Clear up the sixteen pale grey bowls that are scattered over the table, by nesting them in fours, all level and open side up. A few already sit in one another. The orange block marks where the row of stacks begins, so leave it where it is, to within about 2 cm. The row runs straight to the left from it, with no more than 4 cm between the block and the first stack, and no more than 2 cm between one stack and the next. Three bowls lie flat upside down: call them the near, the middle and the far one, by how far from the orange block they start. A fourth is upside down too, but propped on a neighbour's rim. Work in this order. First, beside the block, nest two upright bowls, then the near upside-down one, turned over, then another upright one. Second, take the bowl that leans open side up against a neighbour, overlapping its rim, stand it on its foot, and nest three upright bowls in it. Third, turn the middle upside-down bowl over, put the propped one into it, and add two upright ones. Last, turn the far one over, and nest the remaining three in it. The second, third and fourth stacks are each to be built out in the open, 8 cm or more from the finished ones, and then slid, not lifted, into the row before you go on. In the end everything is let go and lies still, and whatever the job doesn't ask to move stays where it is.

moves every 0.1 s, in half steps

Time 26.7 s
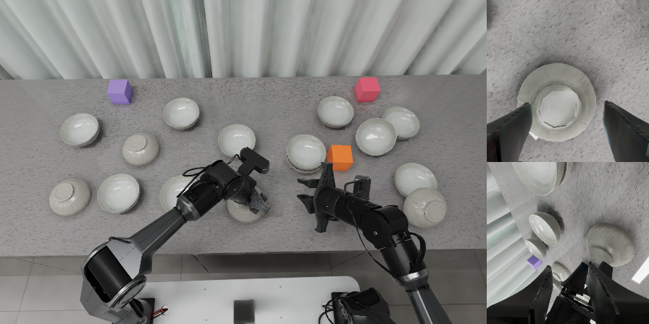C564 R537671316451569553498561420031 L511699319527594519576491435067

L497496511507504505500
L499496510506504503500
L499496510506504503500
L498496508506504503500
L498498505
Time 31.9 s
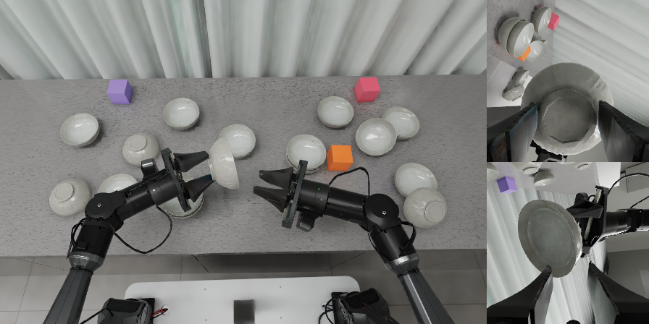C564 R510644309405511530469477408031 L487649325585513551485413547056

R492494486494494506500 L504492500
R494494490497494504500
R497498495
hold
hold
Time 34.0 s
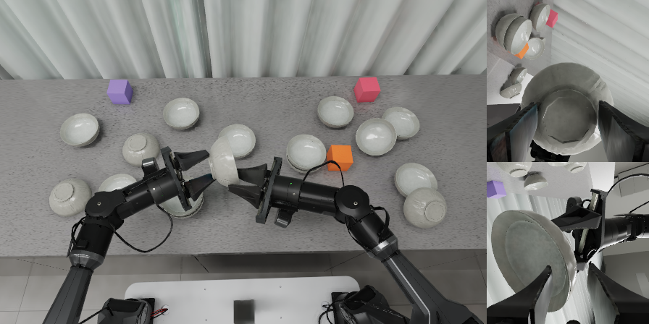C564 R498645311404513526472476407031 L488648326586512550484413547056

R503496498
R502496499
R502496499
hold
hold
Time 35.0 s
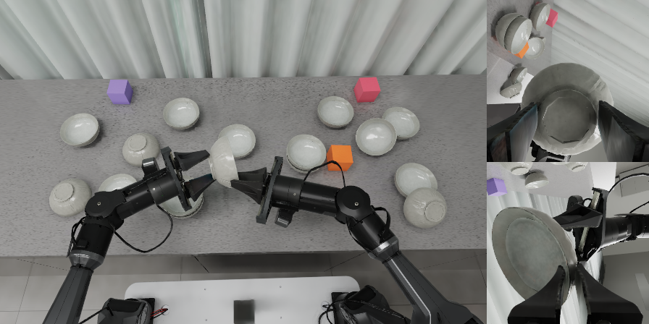C564 R498644311404513526472478407010 L488648325586512550484413547056

R500500500500500500491
R500500500500500500491
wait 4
L498500501500500500515
L498500501500500500515
L500502500500500500511
hold
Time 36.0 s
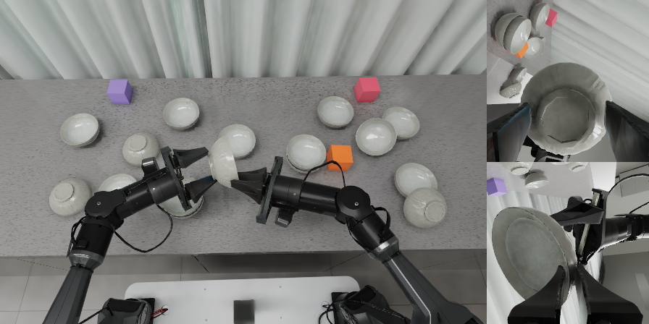C564 R498644311404513526472478407010 L488648325586512550484413547069

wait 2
R517504509504502495491 L484506495
R533508518507502492491 L467508491499500503500
R553546541524504461491 L465544474495502519500
R564580556542502435491 L474576457490504535500
R581604574551500412491 L471616448484504557500
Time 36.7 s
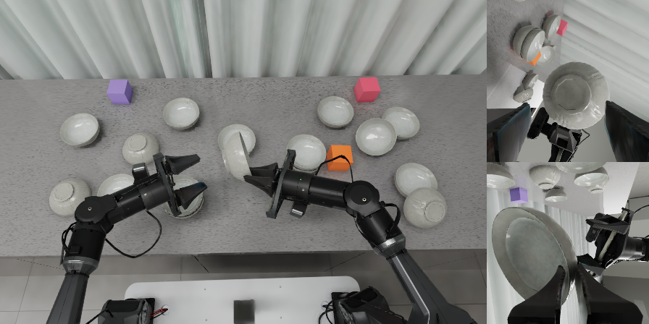C564 R506651317410529531467499406010 L482655322584523550494413550069

R593618588552500402491 L463638443483502572500
R612614593548500397491 L441646448487498583500
R626604594545500397491 L423646456493492589500
R643586594541498397491 L399630476504488592500
R654572594539498398491 L381612493516484594500
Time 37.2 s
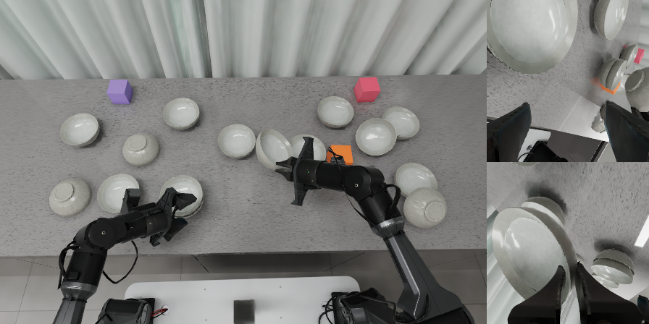C564 R527672331443571542487543410010 L470684310558568544541428556069

R659556587534496401491 L375578515529486592500
R661542582530496403491 L378552532538488589500
R631530566525498422491 L404526545539490570500
R603520552521498440491 L428510552538494552500
R566506541517498461491 L458496547531498531500
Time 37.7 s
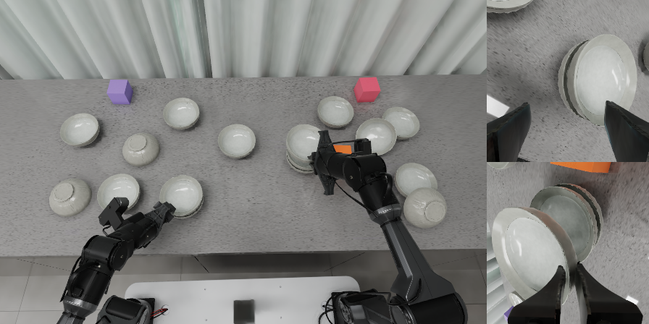C564 R549681340480585548515551415010 L452697310520581555567448552069

R544498533516498475491 L476488539524502519500
R530496529513500483491 L486484533521504513500
R526494526514500485491 L488484532520504512500
R526492526514500488491 L488484532520504512500
R525492527514500488491 L488484532520504512500
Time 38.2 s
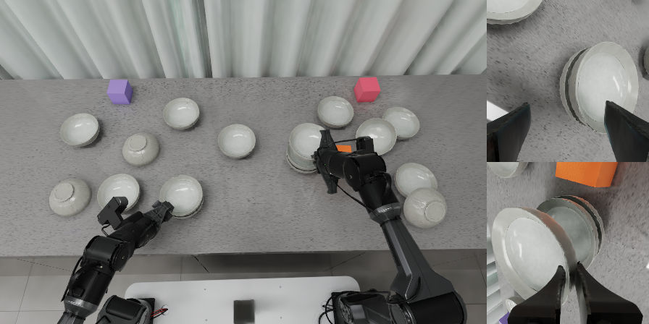C564 R551681342483585550517552417010 L451696312518580558568447551069

R522494522512500489491 L489486529518504511500
R515496514508500491491 L492488523514502508500
R508498507504500495491 L496492514509502504500
R504500503 L499498507
hold
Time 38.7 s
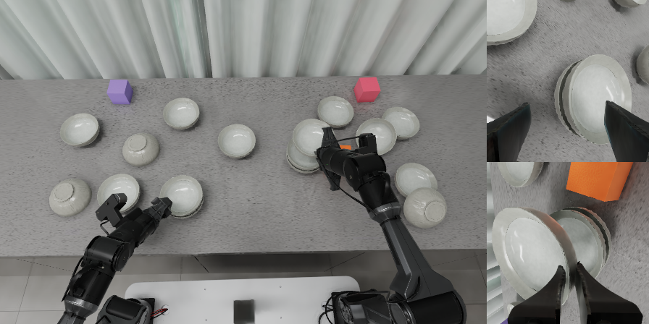C564 R553681344486584553520555419010 L449695315516576563571447546069

hold
hold
hold
R497514495496500500491 L500512512500500500464
R492530491491500500491 L502524524500500500464
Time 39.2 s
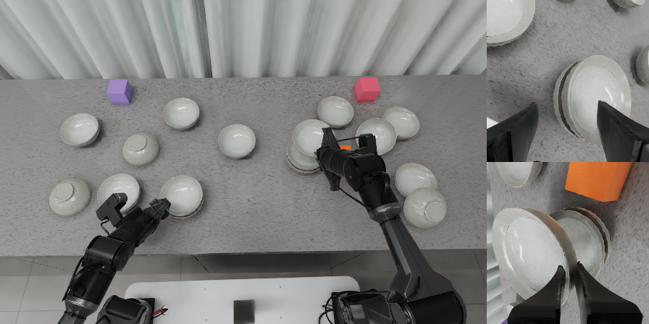C564 R553682344487584552520554418010 L450695316516575564572447545046

R489544488489500501491 L507530528500500500478
R486552487489500504491 L507530528
R486546492493502504491 L504522519
R488538495 L500508509
R489520497
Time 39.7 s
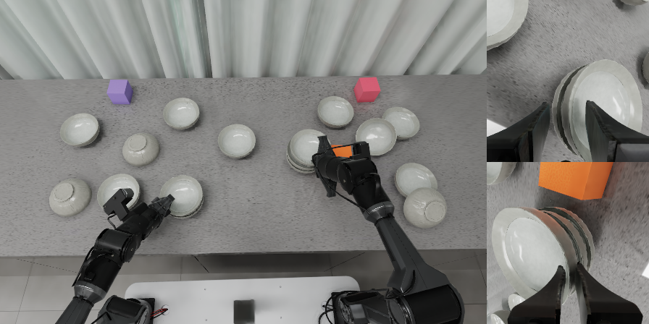C564 R553691342487587548520550416010 L450700320516576563572447545033

R492508498
R492502498
R494502497
R493502495
R494502497
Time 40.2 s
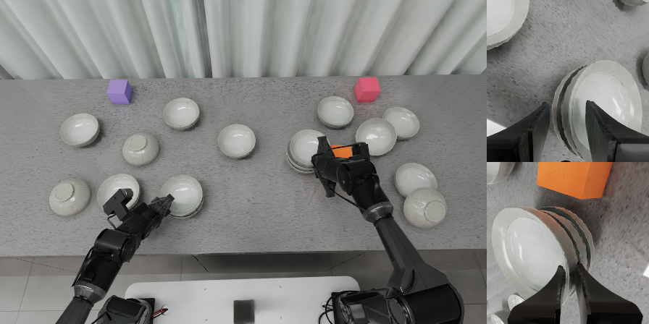C564 R552692342487586549519550416010 L450700320516576563572447545033

R494502497
R496502497
hold
hold
hold
hold
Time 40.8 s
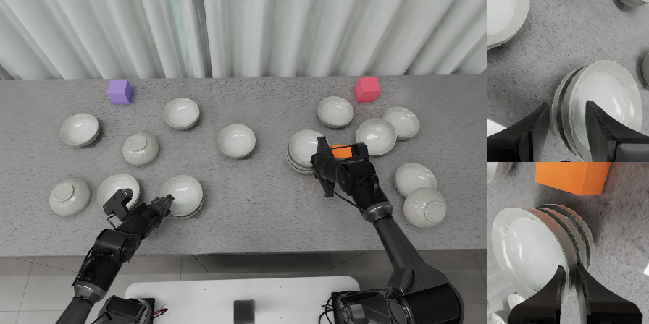C564 R552692342486586548518550415010 L450700320516576563572447545033

R500500500499500498523 L500500500500500500468
R500500500499498498523 L500500500500500500468
R502500499500498500516 L500500500500500500483
L500500500500500500493
L500500500500500500493
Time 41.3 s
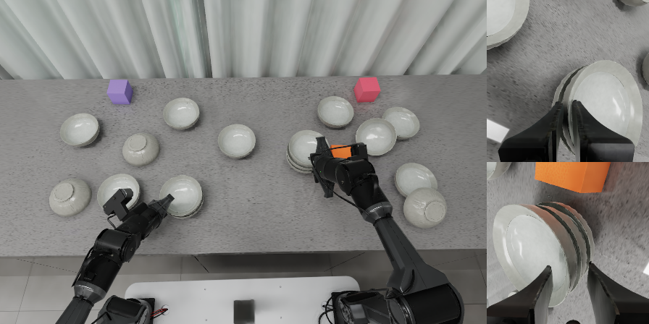C564 R551692342486586548519550416032 L450700320516576563572447545009

L500500500500500500493
hold
R503484489 L501474502502500499493
R505468481 L502450503504500500493
R533462493504496491500 L517426522506504499493
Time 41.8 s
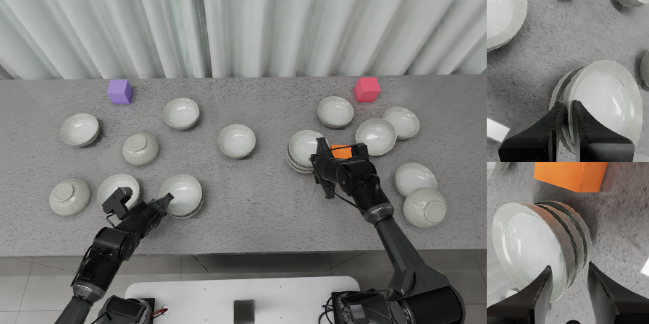C564 R552690341486587548520550416031 L451697320516576563572447545009

R559462511509492483500 L533412539508506498493
R598476532513486470500 L562402561511512496493
R625488547514482460500 L583400577511516496493
R640500549513480454500 L601402585513518495493
R646508551514478451500 L610406585515520494493
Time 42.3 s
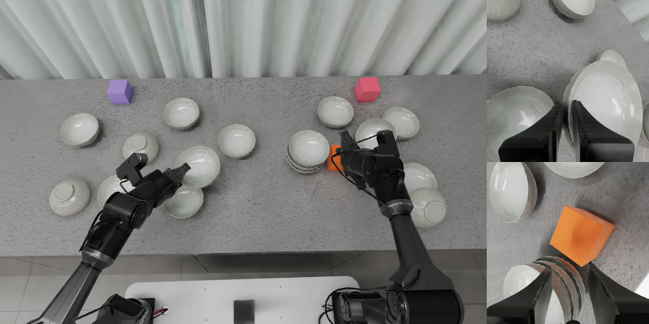C564 R574688347500585553540548422032 L466680335525572565575443534009

R651512544511478450500 L618412578515520494493
R653514535508480449500 L624414573517520493493
R647520525506482453500 L631420562516520491493
R637522519503484457500 L636422554517520490493
R605520515502488467500 L639426543518520487493
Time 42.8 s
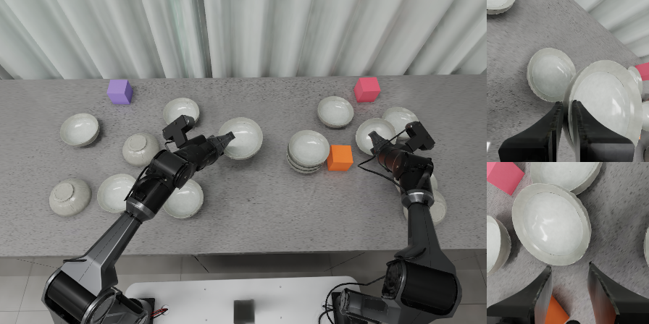C564 R603694352518581556563534430032 L495672352536568564578440519009

R574516513501492477500 L641428535520520486493
R537506509502496487500 L643432522519518485493
R517496506506500494500 L646432514521518484493
R507488505507500496500 L638436500520518482493
R506488506506502499500 L629436492520518482493
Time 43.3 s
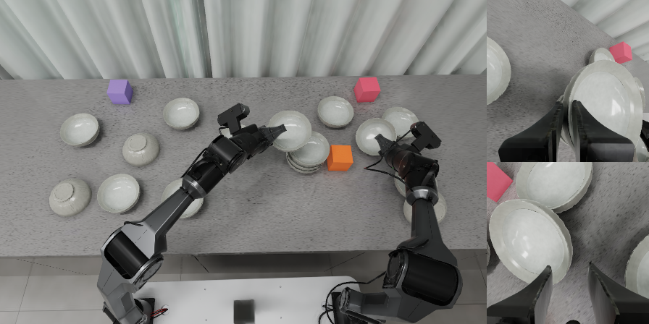C564 R610697353522580555568528432032 L527675358547564560578437506009

R505490504506502499500 L594434488520512482493
R505490504506502499500 L566428486520508482493
R504490503 L530416488518504483493
R503492501 L508402489517502481493
R500494500 L496394489519500480493
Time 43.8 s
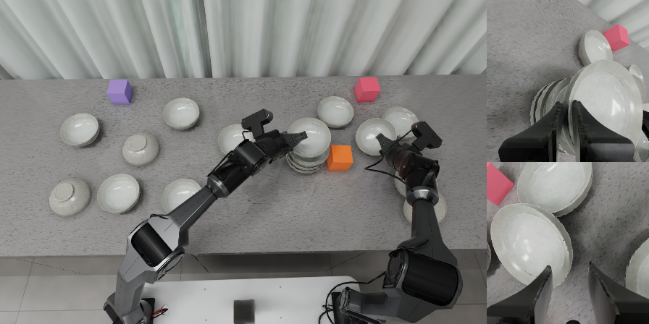C564 R610697353522579556568529432032 L539681358550564558578437502009

R500494500 L494390490519500480493
R500494500 L493392488517500481493
R500494500 L492394486516500484493
R500496500 L493400488516500484493
L494418490513500486493
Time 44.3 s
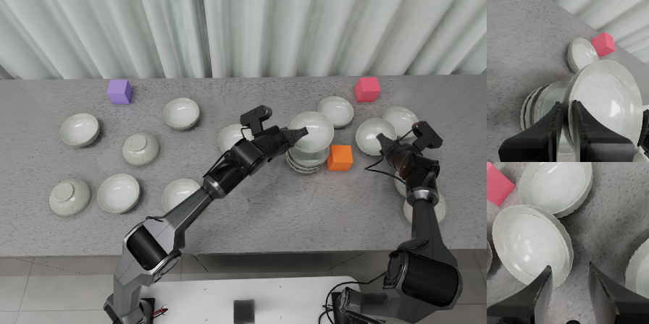C564 R610696353523579557568529433032 L538672358554558561574433498009

L496448493508500491493
L498478497
hold
hold
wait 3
L503522501495500507493
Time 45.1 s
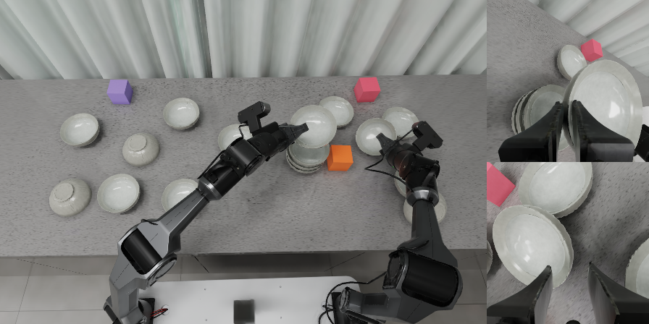C564 R610696353523579557568529433032 L538667357555555563572431496009

L505542502489500513493
L508564502481498520493
L508584502475498525493
L507592501473498529493
L503592498473498529493
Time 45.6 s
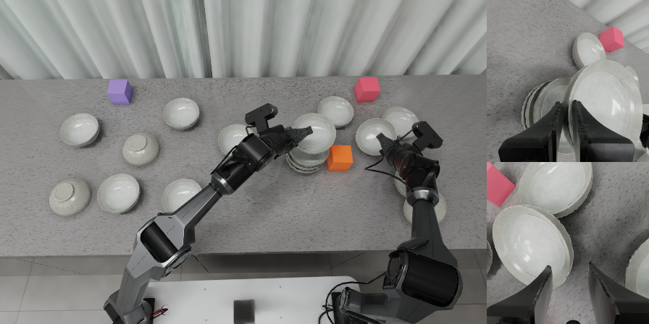C564 R610696353523579557568529433032 L541678358548567557579439504009

L500578496479498523493
L494564494483500519493
L493542492488500511493
L492524493492500509493
L492514493492500507493
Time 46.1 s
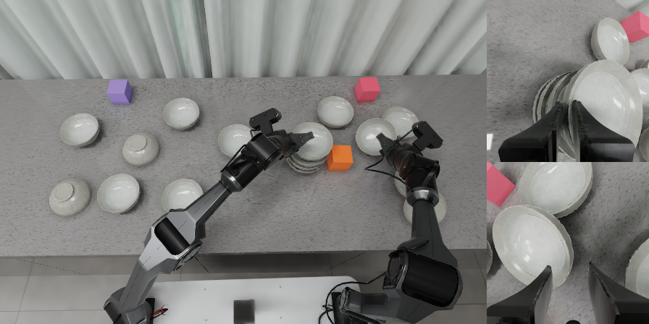C564 R610696353523579557568529433032 L541686358543573552583445508009

L492514493494500506493
L492516493494500506493
L492516493494500506493
L492512493494500506493
L494510494496500505493
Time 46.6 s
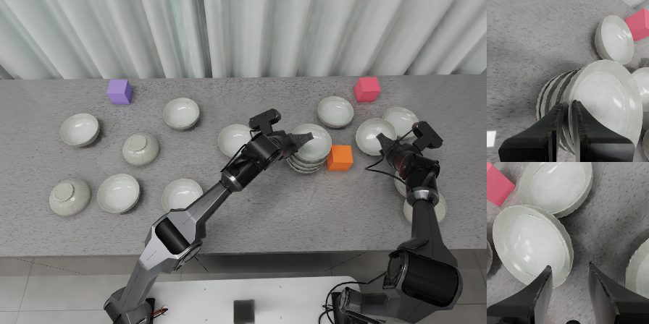C564 R610696353523579557568529433032 L540687357541575551584447509009

L496506497
hold
hold
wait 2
R502512512503500496500 L500500500500500500525
R505524525503500494500 L500498500500500500525
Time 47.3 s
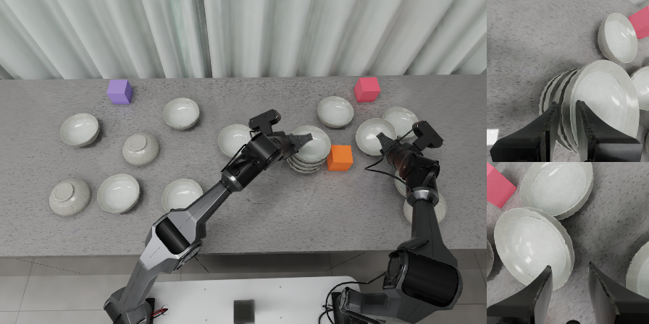C564 R611696354523578558568530433032 L540687357541576551585448509023

R506534531503498494500 L492484491500500500517
R508546530 L482472480
R504536519 L453478485492490498500
R499524510 L429484492484478493500
R497514504 L394510507474460487500
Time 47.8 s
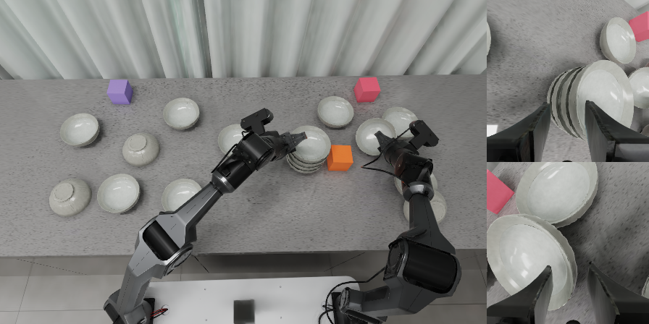C564 R612700358525576560567531433032 L533683355540577550583447516032

R497512502 L365532521467446482500
R497512502 L353550521464438477500
R497512502 L354560513465434474500
R497510499 L368568501467436475500
R497506499 L377574494468438476500
